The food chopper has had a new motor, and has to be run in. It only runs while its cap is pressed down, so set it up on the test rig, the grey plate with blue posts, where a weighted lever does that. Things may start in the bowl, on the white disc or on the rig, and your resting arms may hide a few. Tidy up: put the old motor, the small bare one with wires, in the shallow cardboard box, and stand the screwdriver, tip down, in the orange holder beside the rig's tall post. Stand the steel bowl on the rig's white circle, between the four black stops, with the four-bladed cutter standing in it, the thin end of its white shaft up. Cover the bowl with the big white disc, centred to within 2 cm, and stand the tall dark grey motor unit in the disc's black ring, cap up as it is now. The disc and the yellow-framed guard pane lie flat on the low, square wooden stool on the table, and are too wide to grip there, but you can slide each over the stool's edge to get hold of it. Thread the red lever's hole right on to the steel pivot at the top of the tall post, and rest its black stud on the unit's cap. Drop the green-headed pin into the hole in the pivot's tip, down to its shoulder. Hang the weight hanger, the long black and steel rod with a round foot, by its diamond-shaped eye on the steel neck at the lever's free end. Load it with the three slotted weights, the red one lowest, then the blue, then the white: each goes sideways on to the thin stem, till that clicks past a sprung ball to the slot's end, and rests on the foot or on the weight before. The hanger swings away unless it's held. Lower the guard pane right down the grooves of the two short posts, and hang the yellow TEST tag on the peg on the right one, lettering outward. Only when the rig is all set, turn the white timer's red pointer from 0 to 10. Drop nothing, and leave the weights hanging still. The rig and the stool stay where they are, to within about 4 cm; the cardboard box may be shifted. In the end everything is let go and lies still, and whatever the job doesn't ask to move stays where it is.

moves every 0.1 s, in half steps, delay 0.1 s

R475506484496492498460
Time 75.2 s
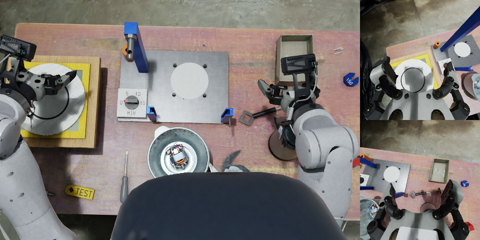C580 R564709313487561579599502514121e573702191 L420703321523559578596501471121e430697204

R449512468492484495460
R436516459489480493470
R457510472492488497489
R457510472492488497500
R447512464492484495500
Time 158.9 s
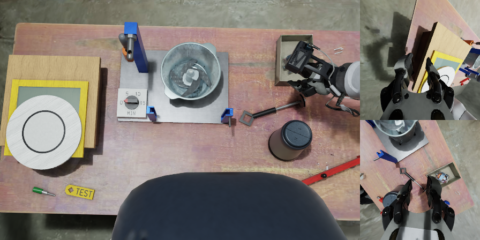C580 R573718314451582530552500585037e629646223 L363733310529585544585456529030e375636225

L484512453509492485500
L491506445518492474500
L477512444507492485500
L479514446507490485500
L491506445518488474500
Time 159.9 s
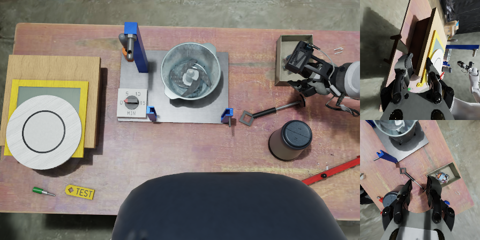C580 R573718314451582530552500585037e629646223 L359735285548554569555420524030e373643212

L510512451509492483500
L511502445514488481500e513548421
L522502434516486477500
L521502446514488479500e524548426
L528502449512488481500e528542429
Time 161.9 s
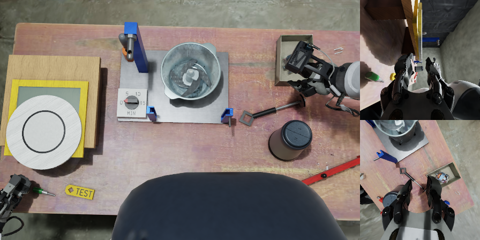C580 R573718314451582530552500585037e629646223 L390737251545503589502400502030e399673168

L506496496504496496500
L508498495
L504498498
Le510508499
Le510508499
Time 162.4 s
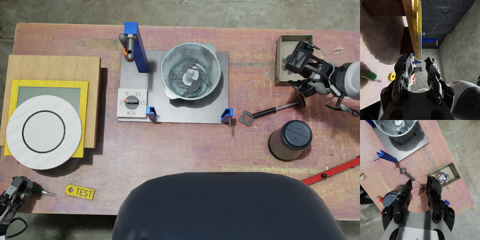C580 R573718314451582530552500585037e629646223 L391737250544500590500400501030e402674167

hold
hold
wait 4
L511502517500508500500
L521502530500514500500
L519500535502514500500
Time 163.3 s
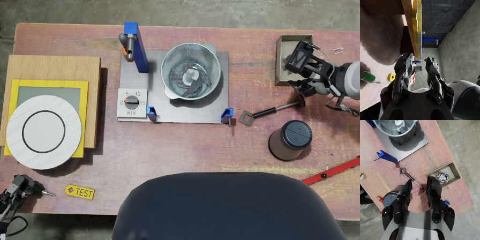C580 R573718314451582530552500585037e629646223 L393737252547500588500400500030e403676168

L510500519500508500500
L507502515
L509502515500502502500
L511500515
L505498510e508508503
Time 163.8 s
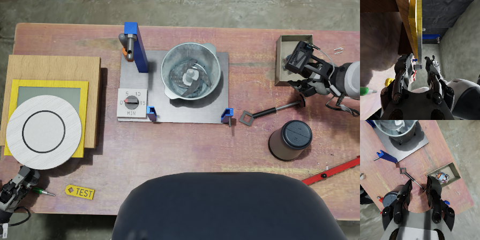C580 R573718314451582530552500585037e629646223 L396737258552500586500400500030e402677172

L503500508e510508501
L503498510
L505498512
L505500512
L505502510
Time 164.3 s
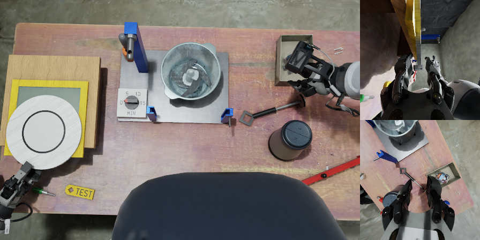C580 R573718314451582530552500585037e629646223 L398737260552500585501400499030e403678172

L503500506500500498470
L502500502500500498470
L500500500500500500482
L500502498500500500491
L500502498500500500491
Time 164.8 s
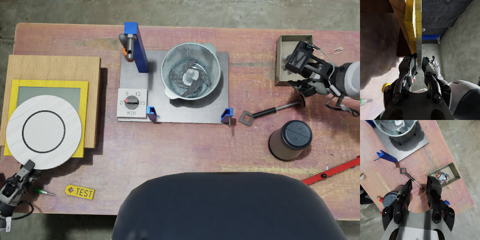C580 R573718314451582530552500585037e629646223 L398737261552499585500400499010e403678172

L500502500500500500491
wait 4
L498476498
L498450498
L498460500
L500486498
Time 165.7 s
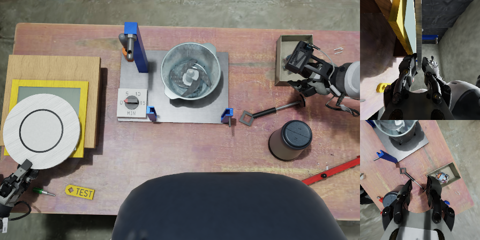C580 R573718314451582530552500585037e629646223 L398732261552499585500400500010e402675168

hold
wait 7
L529492508498500500491
L556484515496498498491
L573480514494500497491
L553488506e534502471
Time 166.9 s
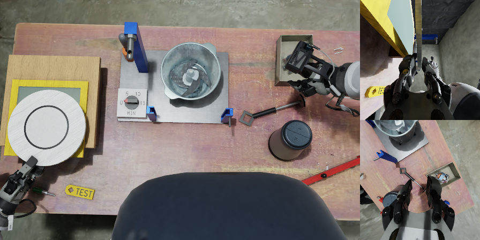C580 R573718314451582530552500585037e629646223 L405729263551501586500400502010e404673164

L553486508498502498491e540508475
L557480515498498498491
L568476518498498496491
L549486510
L551486510496502498491
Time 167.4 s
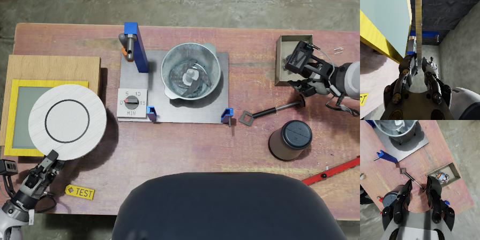C580 R573718314451582530552500585037e629646223 L419725267551503586497400506010e411672157

L561484513494500499491
L573478514496500496491
L551486510
L551486512e529506491
L561488515498500498491e535508491
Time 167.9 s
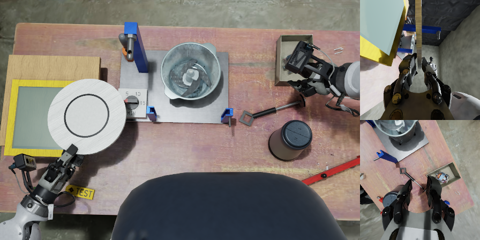C580 R573718314451582530552500585037e629646223 L433721270550506586496401510010e416672153

L574482518498500496491
L551486514
L551488514
L562492519498498500491
L574486522
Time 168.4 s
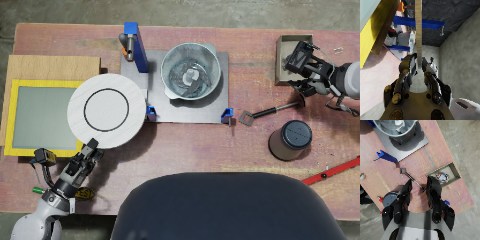C580 R573718314451582530552500585037e629646223 L447719274550509586495401513010e423673152

L552486516
L552490516
L564494521
L576490524
L552490518
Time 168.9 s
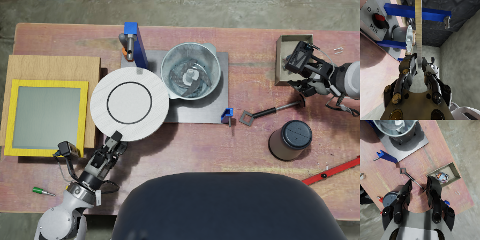C580 R573718314451582530552500585037e629646223 L462718278549509587495401513010e430677153

L552492518e537516509
L562496523e545518514
L572492526504498498491
L550494518
L550504520
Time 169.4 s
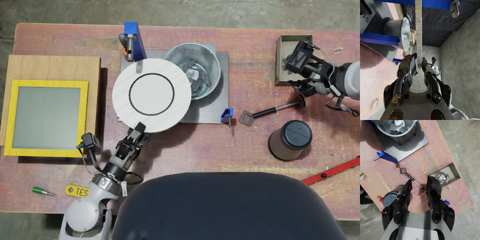C580 R573718314451582530552500585037e629646223 L477717283549508587495401512010e439681156

L559512529504500502491
L571510534506500499491
L548504524
L541514529506500501491
L544528540508500503491
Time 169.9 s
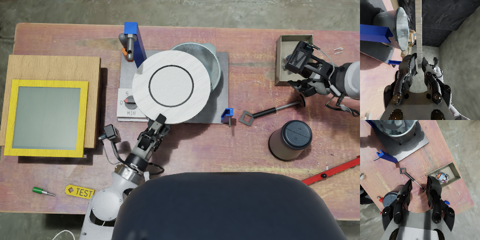C580 R573718314451582530552500585037e629646223 L489720290548505588495400509010e446686162

L550532544508500501491
L537520533506500501491
L530520526504500502491
L524520526506498501491
L524518524e493516537
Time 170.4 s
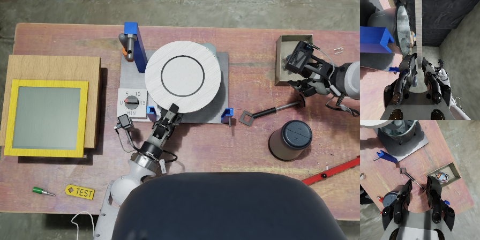C580 R573718314451582530552500585037e629646223 L497726298547502588497400503010e450691172

L522514520504500502491e487514533
L519510514
L515510513
L513506511504502502491
L513504509
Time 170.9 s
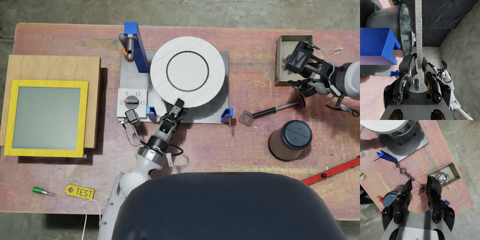C580 R573718314451582530552500585037e629646223 L500730302546500589498400501010e450694179

L511506509
L511504509
L511504509504500500491e491506517
L508500505e489504513
L508500501
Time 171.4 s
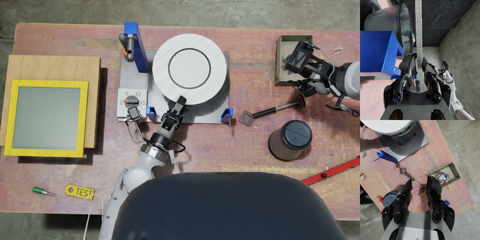C580 R573718314451582530552500585037e629646223 L502732304546499589499400499010e450695182

L506498499
L504498500
L504500500
L504500500
L504498500
L504496500
L504498500
L504498502
L504498502
L504496500
L504498500
L504498500
L504498500
L504498500
L504498500
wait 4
L498512500
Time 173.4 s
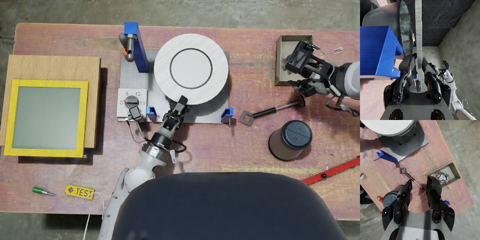C580 R573718314451582530552500585037e629646223 L503732304546498589499400499010e449695183

L498522500498500502491
L496526500
L496520502
L496514502
L496512500
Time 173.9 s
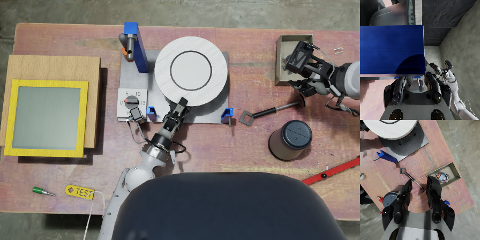C580 R573718314451582530552500585037e629646223 L503736304547499588500400499010e449696185

L496512500
L498514502
L498514502
L498510502e489504509
L498506500e489502507
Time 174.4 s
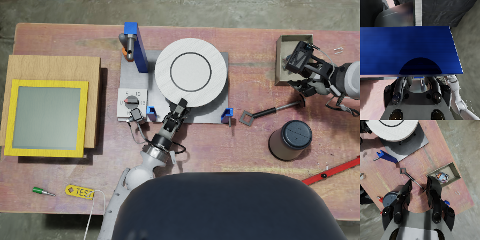C580 R573718314451582530552500585037e629646223 L503739304546499589500400499010e449696187

L500504498
hold
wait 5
L498502500500500500519
L498502500500500500519
L500500500500500500515
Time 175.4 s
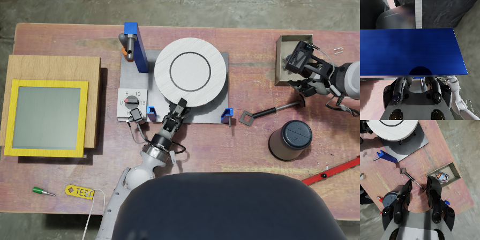C580 R573718314451582530552500585037e629646223 L502740304546499589500400499018e448696187

hold
hold
hold
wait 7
R505500486505506512540 L486500473
R508500473510514521540 L471500448
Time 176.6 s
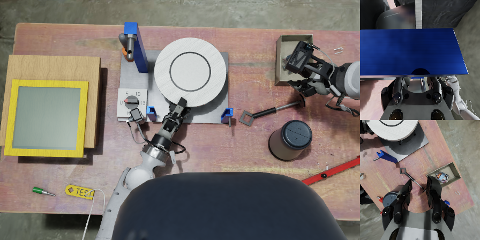C580 R573718314450581531553500585044e630645222 L502739304546499589499400499027e447696186

R517506468508514517540 L469508446
R513506465507510515540 L469498446498500496500
R513504463508512519539 L467486443497498492500
R515506461508512519524 L464486437495498492500
R516508456508512517509 L464482437495500490500
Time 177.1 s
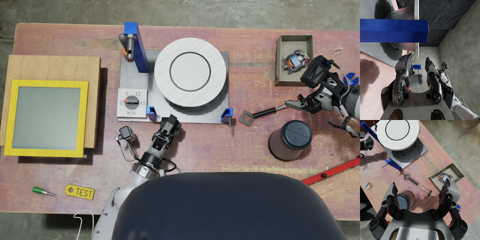C580 R575717308440566544562503579115e633642210 L494737290546498589496400500027e442692174

R516508452510510517500 L463478439497500488500
R516508450511510517500 L463478439497498488500
R513508467505508510500 L477488460496500494500e493478464
R513508461505506510500 L475486464495500492500
R512500455513508515500 L460474459497498486500
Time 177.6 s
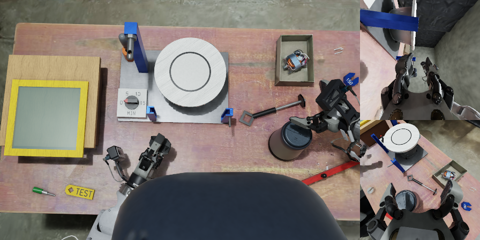C580 R578717299435552555567505574119e635637201 L487732277545496589486401503027e437685162

R519510440513510515500 L455474448495498486500
R511510459507506509500 L471484466495500492500
R511514459507504509500 L470480472495500490500
R510508457515506515500 L455468470495498484500
R519520444513508515500 L448466460494498482500
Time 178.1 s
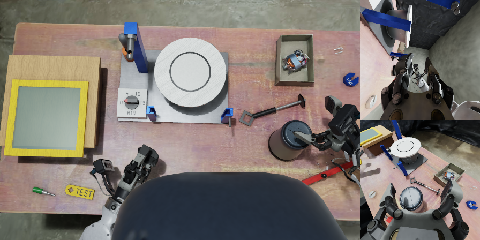C580 R580716289433535565571505570119e635634197 L477725269543495590474404506027e430678154

R513518463505504510500 L470478474497500490500
R511526467507502509500 L468478481495500490500
R511526465517502515500 L454464478494500482500e478464476
R510544453515502515500 L445462473494500482500e474456474
R505534467507502509500 L464478483495498490500
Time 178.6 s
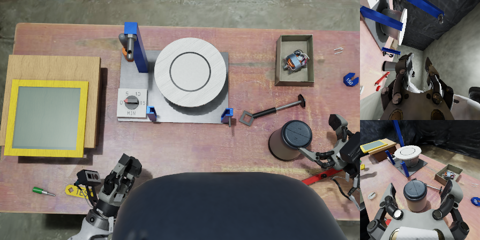C580 R584720280432517572573504568119e635639199 L466717262541492591460409510027e423670149

R503538470507500509500 L465476487495500490500
R507540467517500513500 L451464488494498482500
R506556457517500515500 L445460487494498480500
R500540472507500509500 L469476489495500488500
R495522488 L468476505495502490500
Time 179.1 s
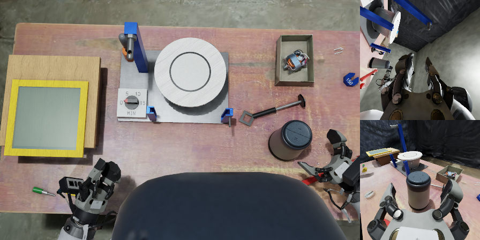C580 R586728272432500574573504568119e632651204 L455708259538491592447416513027e415661146

L456464520495500484500
Re499504490 L450460524497498484500e478482502
Re499504488 L469474515497500490500
L477480516497500492500
L478482520497500492500
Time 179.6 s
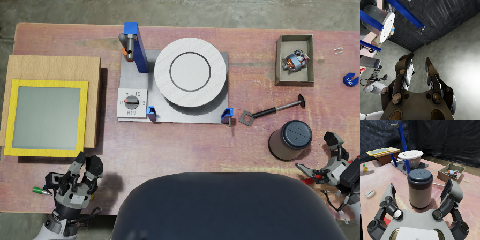C580 R585730271432500574574505568119e632653204 L445701263536490593437424516027e410657146

L480482520499500494500
L483486517499500494500
L487488515499500494500
L489488511
L491490509500500498500
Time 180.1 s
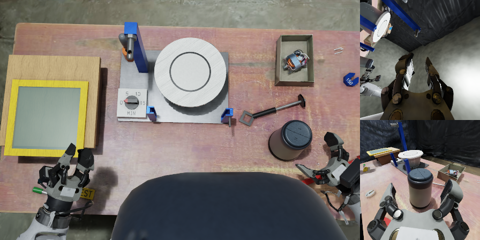C580 R585730271432500574574505568119e632653204 L441698268535490593433428517027e407656147

L491492509
L491494509498500496500
L491494509
L493494507
L496498504
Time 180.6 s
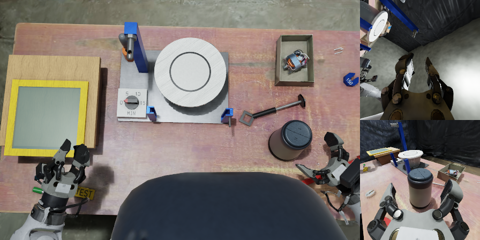C580 R586730271432500574574505568119e631653204 L439696270535490593431430518027e406656148

hold
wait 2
R487518515
R478534526
R472532528
R474522526
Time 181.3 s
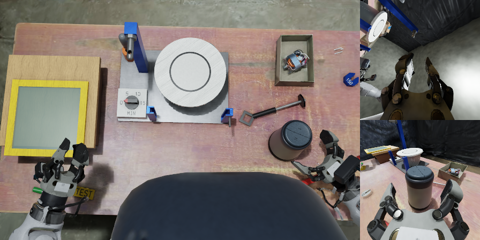C580 R583734273432501574573504568119e630657205 L439696270535490593431430518027e406656148

R476512524
R480508522
R485504517
R489502515
R489500515
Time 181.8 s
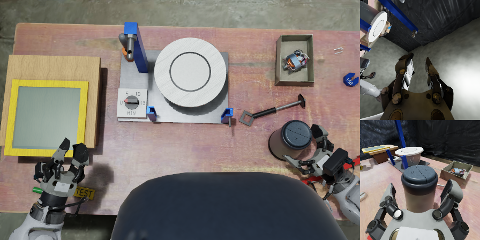C580 R579738278432501573573505568119e628661208 L439696270535490593431430518027e406656148

R489498515
R487496515e497508494
R487496515e497510492
R488498505
R492498501502500502460
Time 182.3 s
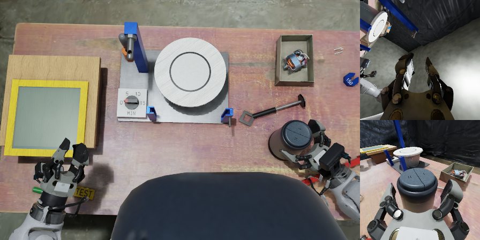C580 R577737281432501574574504567119e627663207 L439696270535490593431430518027e406656148

R494498501502500502460
R496500500500500500460
R498500500500500500460
R496500500500500500460
R496500500500500500460
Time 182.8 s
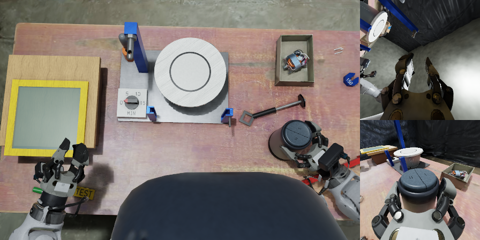C580 R577737281432500574574504568098e628662207 L439696270535490593431430518027e406656148

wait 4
R498462502
R496422502
R484390519506502501490
R469386535508504501490
R448386545508502503490
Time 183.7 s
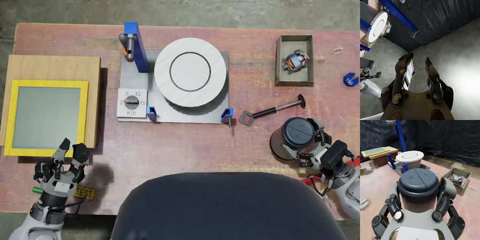C580 R573725282433503574574504567098e632653204 L439696270535490593431430518027e406656148

R440392549508500501490
R431398556510502503490
R425406559510502503490
R426432552508500503490
R432448548508500505490
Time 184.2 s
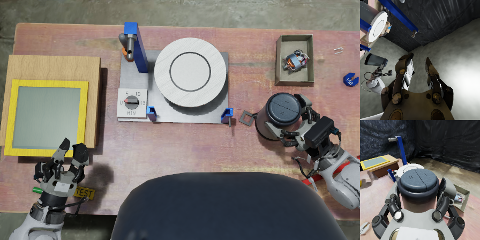C580 R558706294434502575575500566098e633646204 L439696270535490593431430518027e406656148

R436460546506500503490
R454466530506500503490
R455472532506500505490
R445482541
R434476548504502506490e474554528
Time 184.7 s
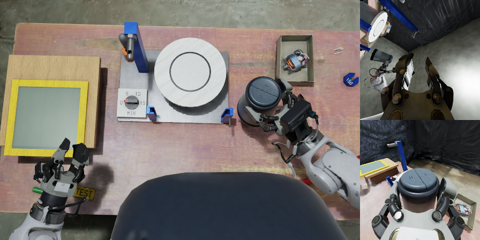C580 R545702303435502576576500565098e631653209 L439696270535490593431430518027e406656148

R453476534504502504490e481540516
R454480530504500506490
R447486539
R434480548506502503490
R453476536506502503490
